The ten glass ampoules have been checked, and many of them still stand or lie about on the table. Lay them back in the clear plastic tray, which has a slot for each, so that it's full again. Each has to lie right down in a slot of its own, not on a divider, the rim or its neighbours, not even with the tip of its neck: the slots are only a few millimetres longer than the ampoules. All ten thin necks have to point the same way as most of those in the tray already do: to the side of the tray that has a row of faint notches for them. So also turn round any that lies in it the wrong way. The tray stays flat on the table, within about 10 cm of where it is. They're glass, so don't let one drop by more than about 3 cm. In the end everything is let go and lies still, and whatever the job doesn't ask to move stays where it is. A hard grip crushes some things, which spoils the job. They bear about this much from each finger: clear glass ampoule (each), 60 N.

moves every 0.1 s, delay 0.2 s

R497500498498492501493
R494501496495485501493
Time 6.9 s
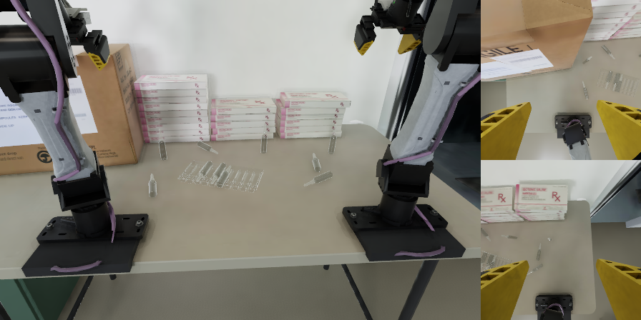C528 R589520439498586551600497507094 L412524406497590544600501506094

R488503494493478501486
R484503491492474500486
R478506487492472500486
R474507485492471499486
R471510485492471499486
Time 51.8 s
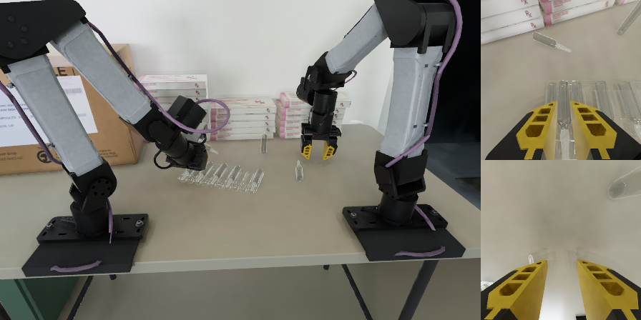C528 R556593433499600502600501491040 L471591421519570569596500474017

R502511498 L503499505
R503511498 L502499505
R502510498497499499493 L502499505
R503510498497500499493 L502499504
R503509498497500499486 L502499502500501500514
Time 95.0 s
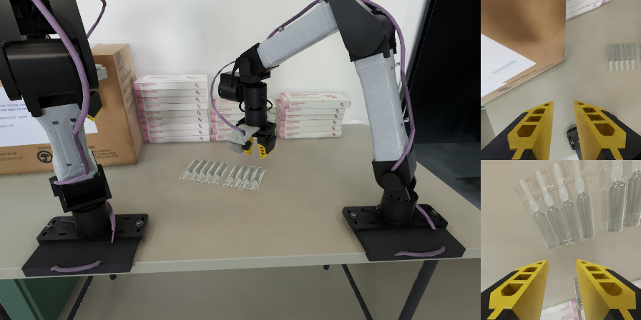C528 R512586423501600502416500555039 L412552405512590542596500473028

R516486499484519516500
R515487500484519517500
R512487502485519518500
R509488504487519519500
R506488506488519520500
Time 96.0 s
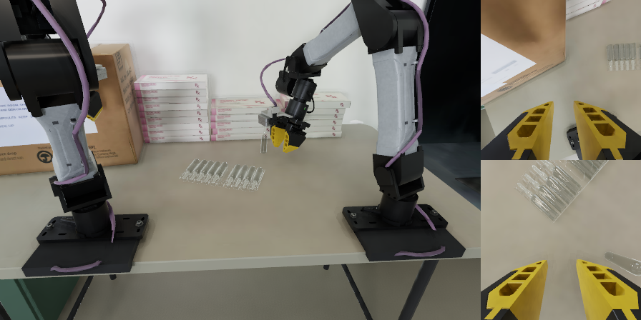C528 R530585433461590479456502590040 L412552405512590542596500473028

R493490520495519524500
R491490521496519524500
R489490523496519525500
R489491524497519525500
R488490525497518524500
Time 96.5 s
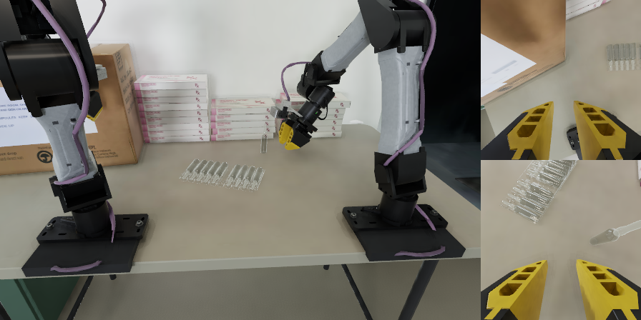C528 R532586440438577487478499598040 L412552405512590542596500473028

R487490523498516522500
R487489521499514520500
R488490514499509516500
R490489513499508514500
R491488513500507514500
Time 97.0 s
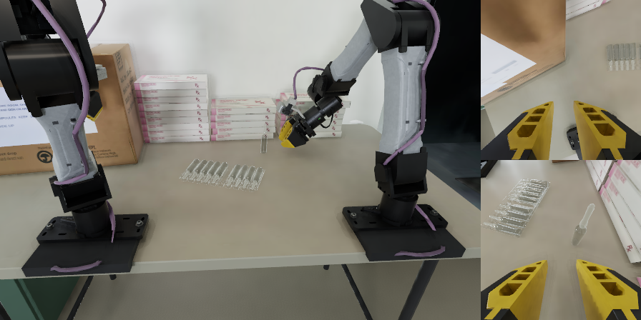C528 R531586446424565499497498600040 L412552405512590542596500473028

R492489513499508514500
R492489513499508514500
R492488513500507513500
R492488510500505511500
R494489507500503509500
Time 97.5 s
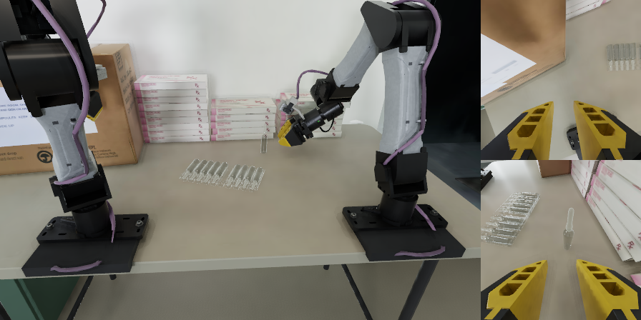C528 R530585450418556507508499600040 L412552405512590542596500473028

R495490504500501507500
R495491502500500506500
R496491501499500506500
R496492500499499506500
R496493500499499505500
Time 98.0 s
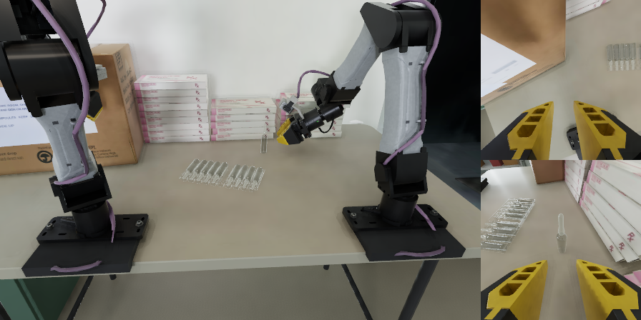C528 R529584452416553510511498599040 L412552405512590542596500473028

R497495500499499503500
R498498500
hold
hold
hold
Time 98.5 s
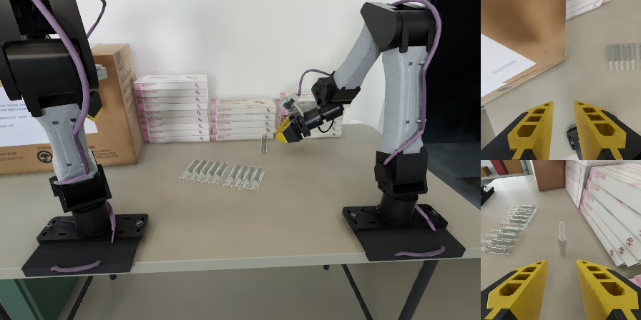C528 R528583452414549509511500599040 L412552405512590542596500473028

hold
R495502501
R489504501
R485506502
R482509502
R483511503
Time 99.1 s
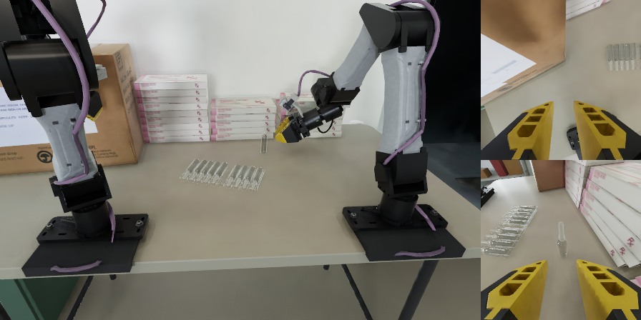C528 R526583452413549508510501599040 L412552405512590542596500473028

R484512504
R487511505502502498500
R488511505502502498500
R492509504502502497500
R494508503502502497500
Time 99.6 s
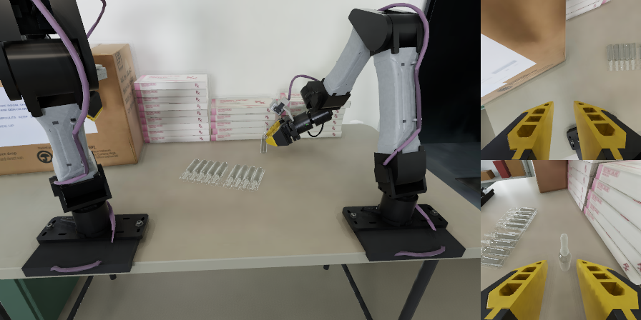C528 R519586452412548507509501600040 L412552405512590542596500473028

R496506503502502497500
R497506503502502497500
R499506502501502497493
R500505502501502497493
R500505502501502498486
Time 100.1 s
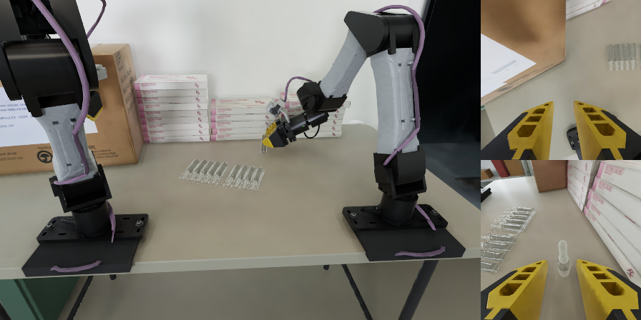C528 R518587453413548508509501600038 L412552405512590542596500473028

R500505501501501498486
R500504500501501498486
R500504499500501498487
R500503499500500499489
R501503499500500499490
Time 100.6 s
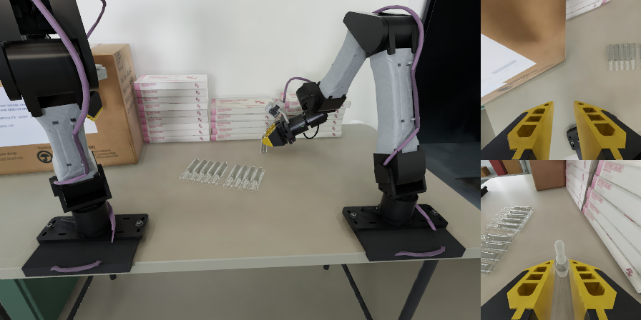C528 R517588453413549509510500599018 L412552405512590542596500473028

R502502498500500499493
R502502498500500499493
R501500498
R502497498
R502490498
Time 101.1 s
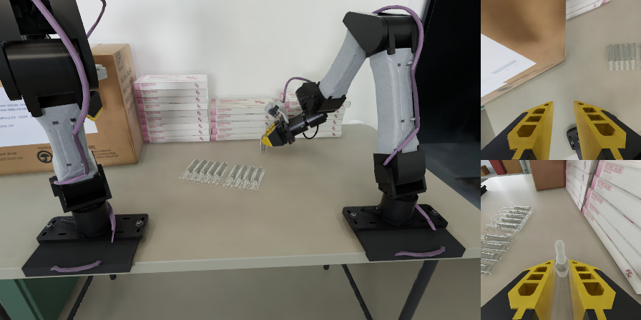C528 R517588453413549509510499599017 L412552405512590542596500473028

R501484498
R504479489499495494490
R506476480500489489490
R505474475501484486490
R505473473503480485490
R505476471503479484490
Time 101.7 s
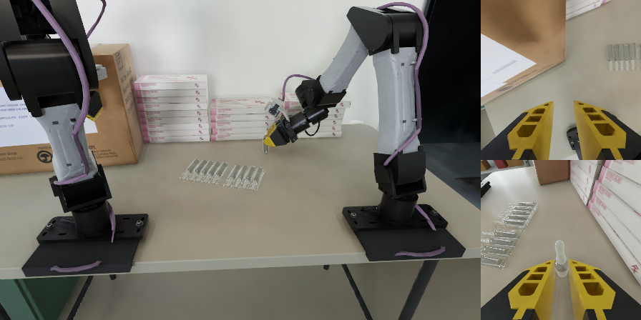C528 R519586449418558502504502600017 L412552405512590542596500473028

R506479470503479483490
R505481471503479483490
R503480473504478483490
R501481476506479484490
R500483478506479484490
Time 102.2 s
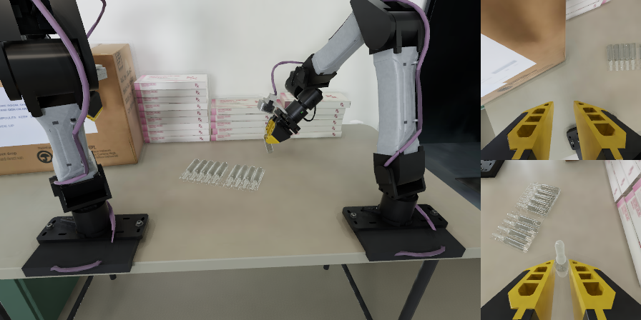C528 R519582441435574486480501598017 L412552405512590542596500473028

R499487478506479484490
R497488480507480484490
R495492481507480484490
R494495481507481484490
R492497483508481484490
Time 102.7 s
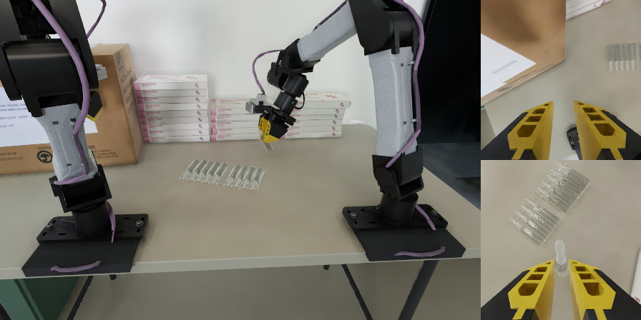C528 R516579433456587480455498589017 L412552405512590542596500473028

R491499484508481484490
R489499484510481485490
R488500485510482485490
R486500485511482486490
R484500487512482487490
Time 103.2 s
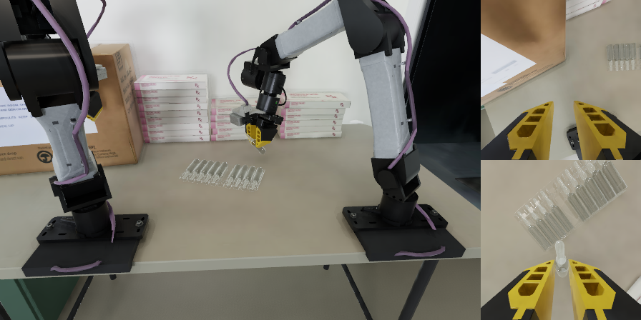C528 R509581425479596483433498574017 L412552405512590542596500473028

R483501488513482487490
R483501488513482488490
R482501490514482489490
R483501491514483489490
R489498496511488492490
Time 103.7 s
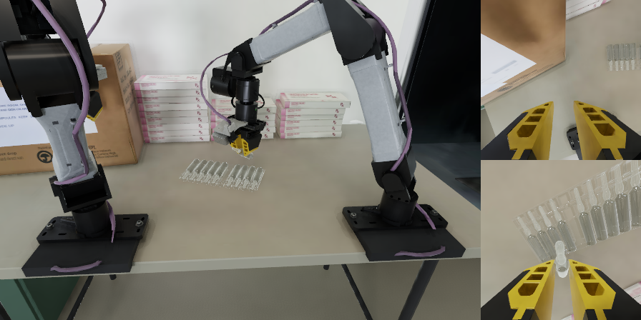C528 R500584418496600497417498555017 L412552405512590542596500473028

R490498498510489493490
R491497499510489494490
R489497499510489495490
R491497498507491496490
R490497499506492498490
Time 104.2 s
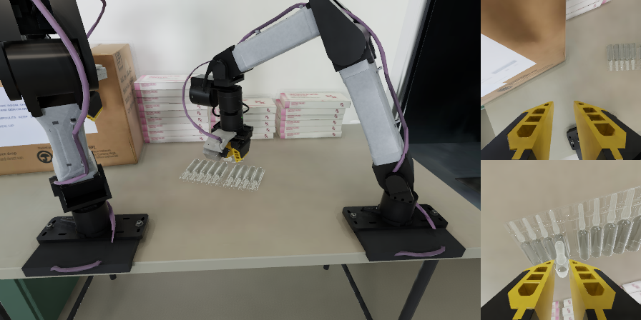C528 R496586415505599511409500542017 L412552405512590542596500473028

R490496502506492499490
R490496502507492499490
R489497502507492499490
R488498500507492498490
R490498500505493498490
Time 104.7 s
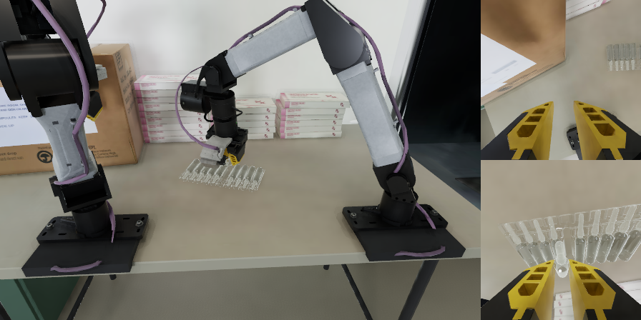C528 R493587413506598519406500534017 L412552405512590542596500473028

R493497502504495499490
R495494504502497500490
R496493504
R496493503
R496493503
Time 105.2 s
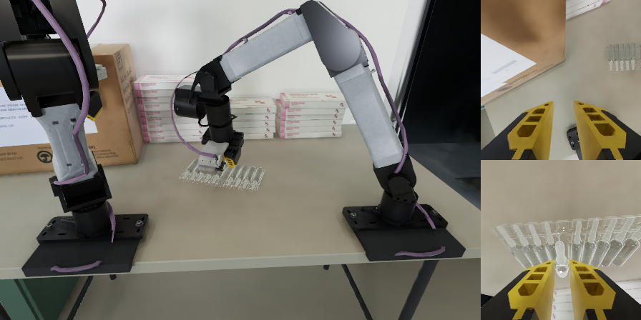C528 R491588413507597523404500529017 L412552405512590542596500473028

R498495502
R501498500
R503500499
R503500499
hold
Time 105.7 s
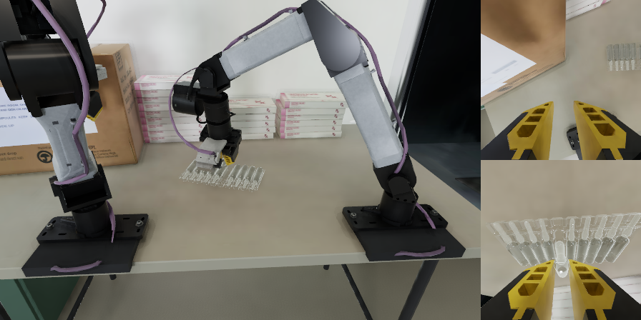C528 R490587413506597524404499527017 L412553405512590542596500473028

hold
hold
hold
hold
R500505502499499501490
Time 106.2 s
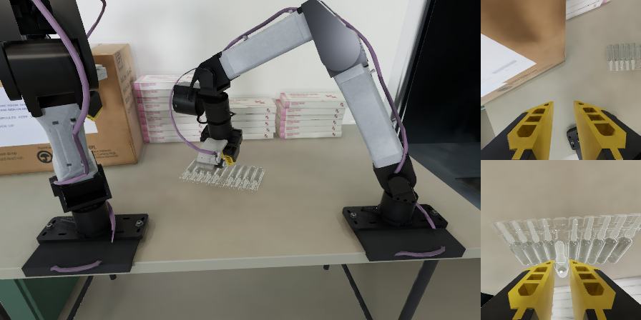C528 R490587413507597524404500527017 L412553405512590542596500473028

R501510504498498501490
R501514504498498501490
R502518505497498501490
R502518503
R501516502
R500512503
R501510505
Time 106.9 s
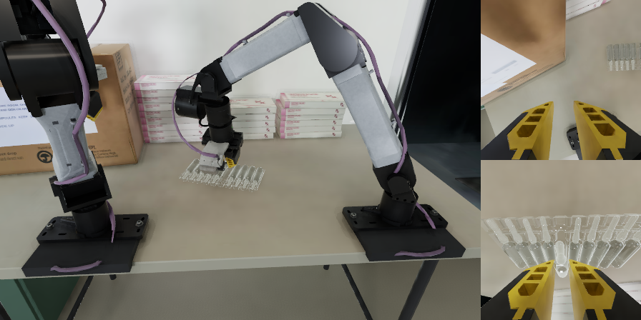C528 R491590415506597523403501525017 L412553405512590542596500473028

R503508508
R504507509
R504507506
R502507503
R501506500
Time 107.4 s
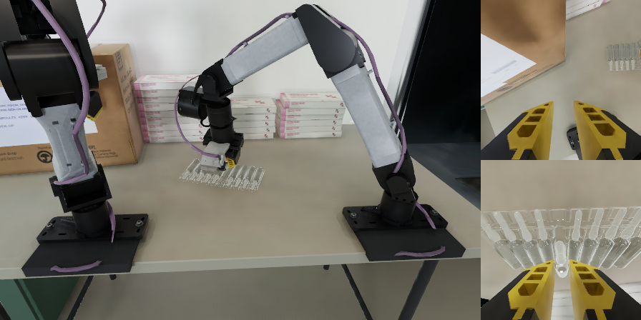C528 R491591418506597523403500525017 L412553405512590542596500473028

R501506499
R501505499
R501506499
R501505499499500501514
R501505499499500501508
R501504498499500500505
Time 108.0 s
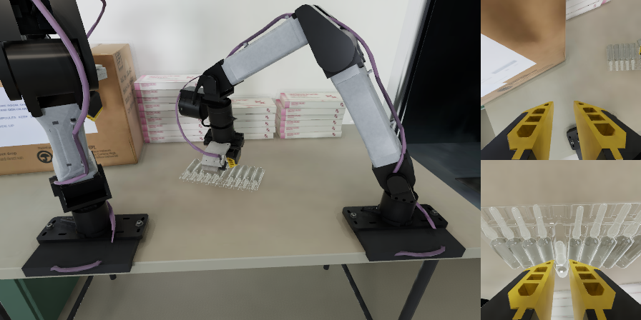C528 R491592418505597523403500524019 L412553405512590542596500473028

hold
R499498501
R499498501
R499498501
R499494501
R500490501
R500482501
R500475501
R500463498494505502500
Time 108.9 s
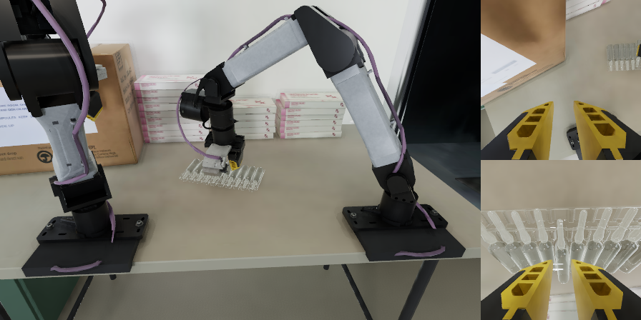C528 R492592418505598521403500524025 L412553405512590542596500473028

R502454496488510504500
R501452494483514506500
R502456491480516506500
R505472488484534505505
R507487485487551503505
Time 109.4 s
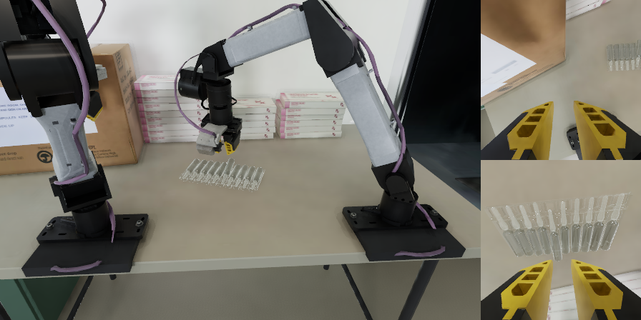C528 R488578420499599511406495534025 L412553405512590542596500473028

R508499485490565500506
R506500489493572500500
R504500493495576500500
R502500495496579500500
R502500495497580500500
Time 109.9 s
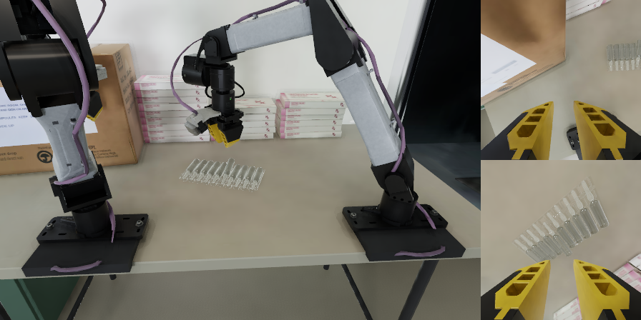C528 R490575418498600502449497586032 L412553405512590542596500473028

R502500496497581500500
R501499497498581500500
R500499497498581500500
R500499498498580501500
R499499498498580501500
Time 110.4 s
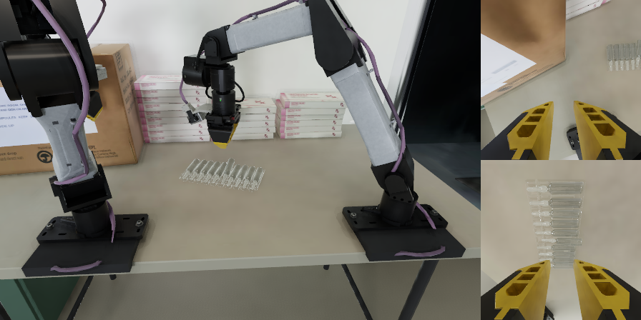C528 R490575417500600502540499592032 L412553405512590542596500473028

R499498499499581501500
R499498500499581501500
R499493498495566499500
R499488495490550498500
R498484496486538499500
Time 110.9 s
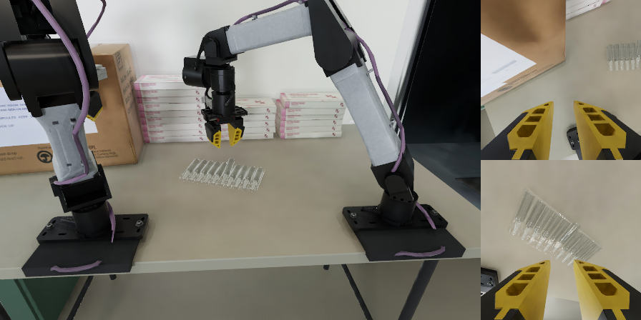C528 R490575416500600499597500525032 L412553405512590542596500473028

R499484497484531499500
R502489495482528499500
R503494492481525499500
R504498490486518499500
R502498491491511499500
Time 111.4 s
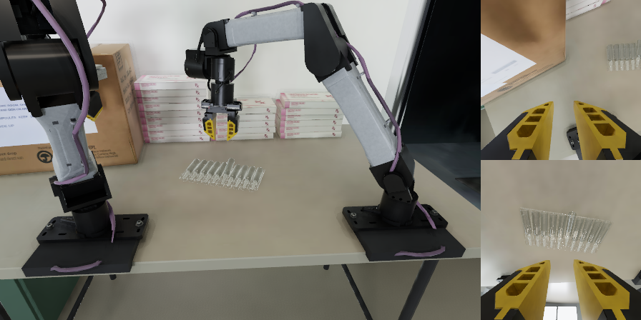C528 R488571417495598482599502486032 L412553405512590542596500473028

R500497493495506499500
R501498495497504498500
R502498496498503498500
R502498498499502498500
R501498499
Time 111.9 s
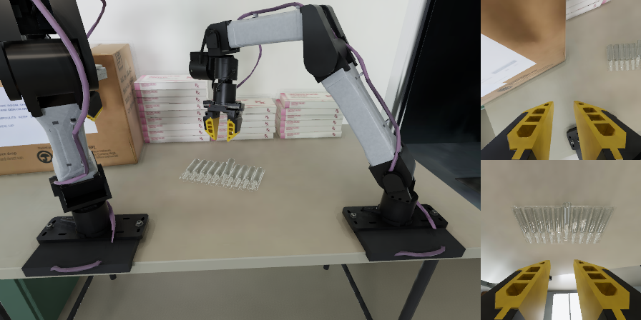C528 R489571415493597475597501477032 L412553405512590542596500473028

hold
hold
hold
hold
hold
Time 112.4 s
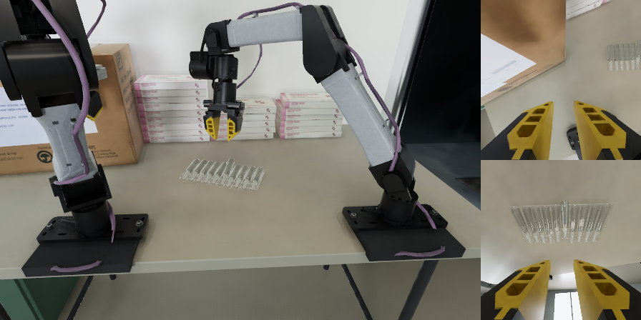C528 R489570415494597475597499476032 L412553405512590542596500473028

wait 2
R501501503507500499493
R502501507514499497493
R505506514519500495486
R506506519523500496486
R508506526526500498488
R508504531528500499491
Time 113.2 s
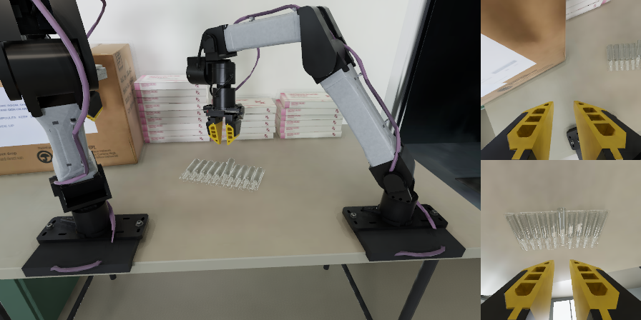C528 R491576416502599484597494477015 L412553405512590542596500473028

R503497528523500502493
R499496527522500502495
R499496525520500502500
R501497522519500502500
R501494519517500502500
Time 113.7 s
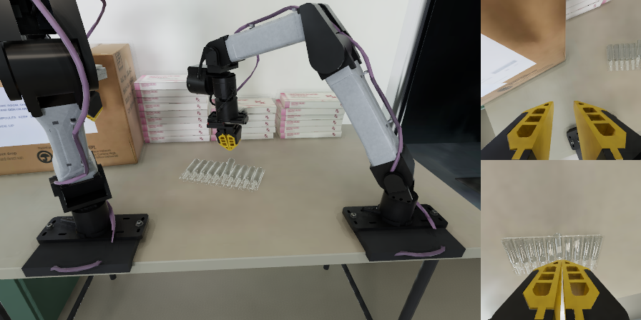C528 R494582423508600506597494476000 L412553405512590542596500473028

R500492517516500503500
R498490516516500503500
R499490514516500503500
R498490514515500503500
R499490514515501503500
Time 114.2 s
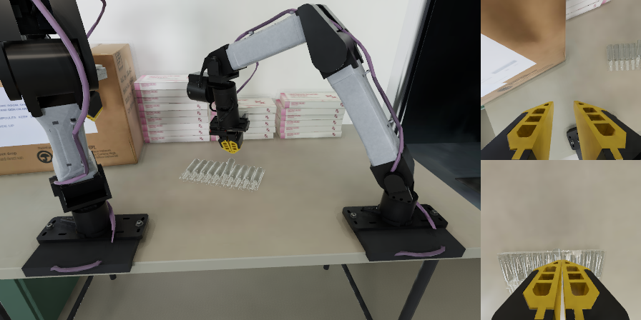C528 R496585427511598518597494476000 L412553405512590542596500473028

R498489513514501503500
R499487510511501503500
R498485508509500504500
R498484507508500504500
R499484506507500504500
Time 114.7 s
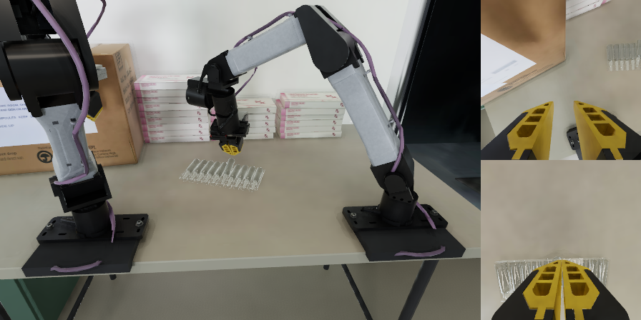C528 R496587429512596526597495476000 L412553405512590542596500473028

R499484506506500504500
R499484505506500504500
R498486504505500503500
R498491503504500502500
R499499501
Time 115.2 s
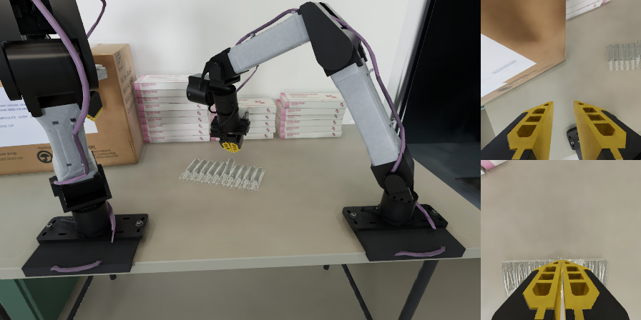C528 R496584430509595530597499476000 L412553405512590542596500473028

R500503500
R501503500
hold
hold
hold
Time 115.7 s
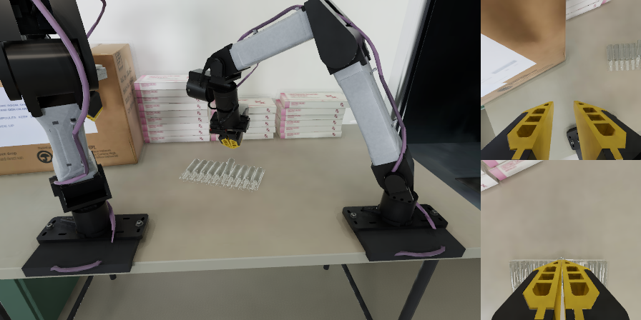C528 R495583431508594532597500476000 L412553405512590542596500473028

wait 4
R502509503
R504517506499501500500
R503524505
R502527505
R499526503
R496526500
R496522498
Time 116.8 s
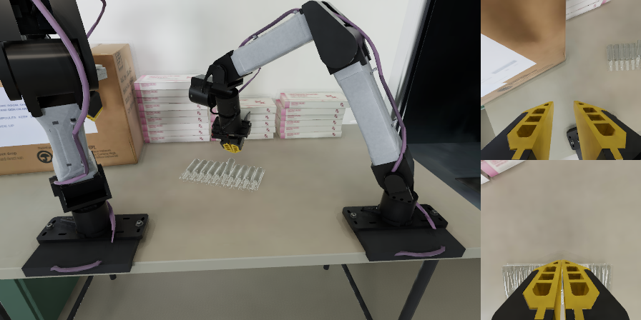C528 R496587431508594532597500475000 L412553405512590542596500473028

R497518496
R498514494
R497512492
R496511487
R495510483
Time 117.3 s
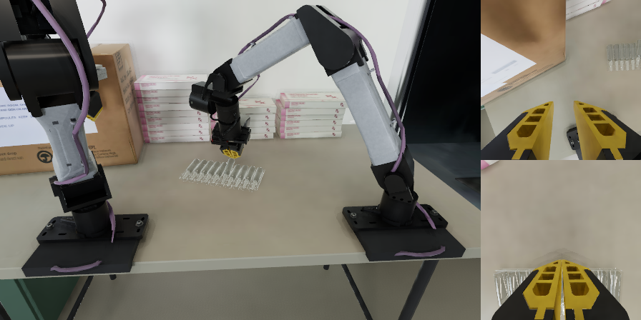C528 R496591431507594533597501475000 L412553405512590542596500473028

R497510484
R499509488
R501508493
R502507497
R503503500
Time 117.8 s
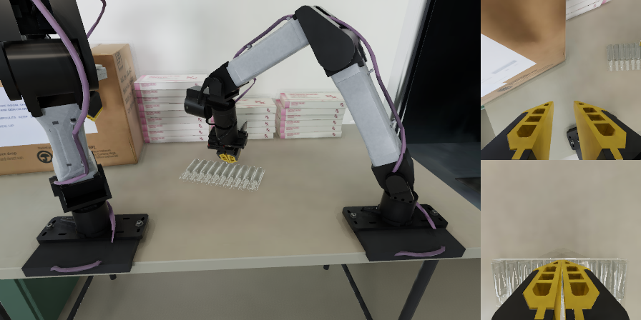C528 R494592426507594532597501475000 L412553405512590542596500473028

R504499503
R504490503
R503481503
R503470504
R501462505
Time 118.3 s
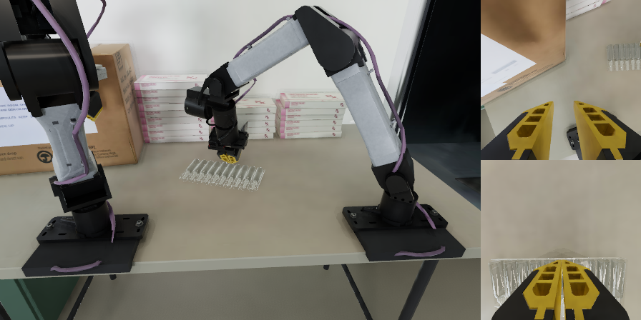C528 R495592426509595532597500475000 L412553405512590542596500473028

R503468504
R504477502
R505486500
R503490501
R501490502
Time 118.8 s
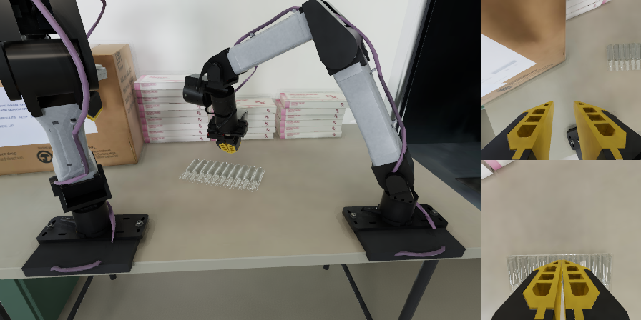C528 R494585427509595531597500474000 L412553405512590542596500473028

R501490502
R500491502
R499493501
R499495500
R499498500
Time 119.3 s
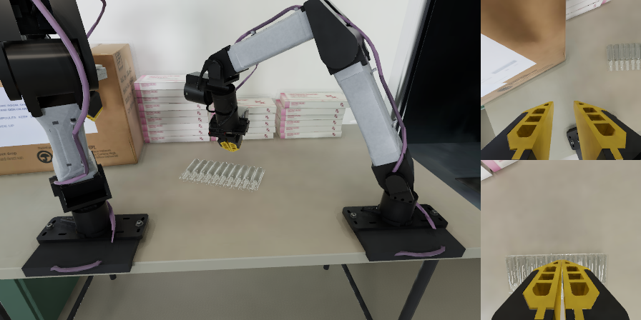C528 R495583427509595531597499475000 L412553405512590542596500473028

hold
hold
hold
R497494495493500502514
R495487490487500504509
R493482484481500505513
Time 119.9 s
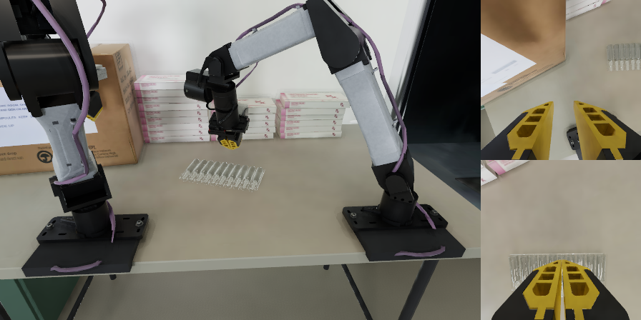C528 R495582427508595531597499475003 L412553405512590542596500473028

R494484478478500505505
R496490472475499503512
R497495468473499502509
R496500469472498501513
R496505470472498500509
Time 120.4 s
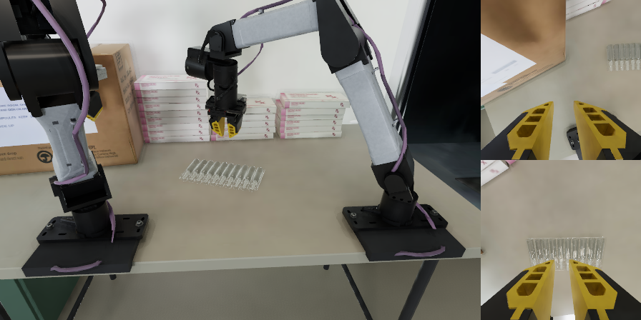C528 R490569423496599511596506474023 L412553405512590542596500473028

R497512473472498499505
R499515476472499499500
R500516481477499499500
R500516485484499498500
R500515488489499497500
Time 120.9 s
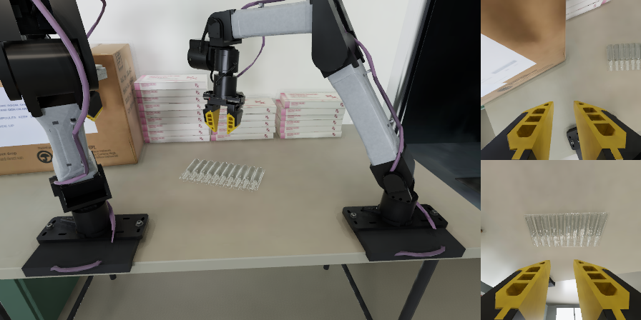C528 R489566417491598484596504474032 L412553405512590542596500473028

R499515491493499497500
R498515493494499497500
R499516494495499497500
R499515495496499497500
R499509497497499498500
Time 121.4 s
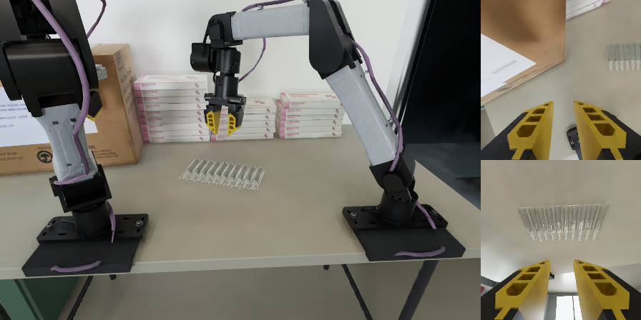C528 R489568415492597477597502474032 L412553405512590542596500473028

R500504498
hold
hold
hold
hold
